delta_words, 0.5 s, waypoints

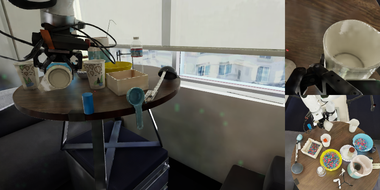R -296 152 576, -27 95 18, -89 -17 -42, 79. Camera 234, -1 36 93, 100 3 0

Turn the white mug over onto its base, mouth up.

R right 15 up 12 near 15 tipnear 24 ccw 2 tipright 14 close 40
